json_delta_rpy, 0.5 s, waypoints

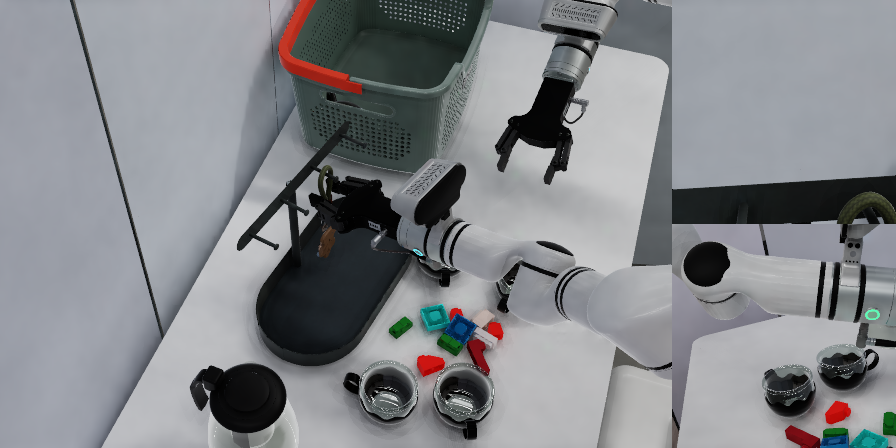R 319 -71 160, 10 92 -38, 97 -17 -15, 58. L 560 59 151, 92 -31 -24, -32 -95 0, 24. Camera 271 814 1060, 22 -60 -77, -94 -34 0

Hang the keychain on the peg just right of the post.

{"right": {"position": {"x": 0.0, "y": 0.0, "z": 0.1}}, "left": {"position": {"x": 4.2, "y": -4.6, "z": -5.1}, "rotation": {"roll": 0.1, "pitch": -0.1, "yaw": -0.3}, "grip": 0.00}}
